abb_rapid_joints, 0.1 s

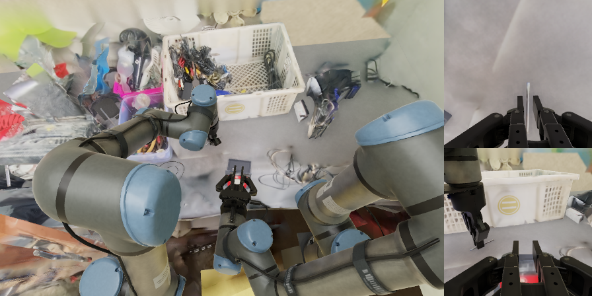R joints 17 -90 -140 -100 34 153, 290 -65 133, 93 -23 -28, -23 -97 1, 20. L joints -109 -114 -112 -45 90 -137, 471 21 17, 0 0 -100, 90 44 0, 15. Camera 5 3 952, 42 -2 -91, -10 -99 -2
T_ROB_R: MoveAbsJ [16.5,-89.8,-140.2,-100.0,33.7,152.7], vmax, fine, tool0;
T_ROB_R: g_MoveTo 19.5;
T_ROB_L: MoveAbsJ [-109.4,-113.7,-111.5,-45.2,89.9,-136.7], vmax, fine, tool0;
T_ROB_L: g_MoveTo 14.7;

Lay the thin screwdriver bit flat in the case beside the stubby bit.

T_ROB_R: g_MoveTo 0.3;
T_ROB_L: MoveAbsJ [-109.5,-113.8,-112.0,-44.3,90.1,-136.8], vmax, fine, tool0;
T_ROB_L: g_MoveTo 15.2;
